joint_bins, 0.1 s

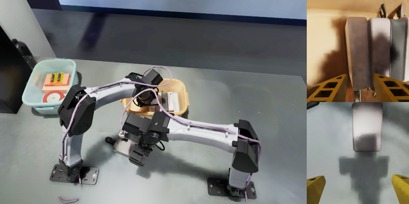R joints 76 106 92 -61 -2 3, 94 55 135, 4 26 -97, 96 -29 -4, 94. L joints -42 113 90 -44 -3 -48, 349 36 92, 31 -21 -92, 7 -97 25, 36. Camera -177 5 863, 57 2 -82, 8 -100 3

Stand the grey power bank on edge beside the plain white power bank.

128 128 128 128 128 128 255 128 126 131 122 129 129 97
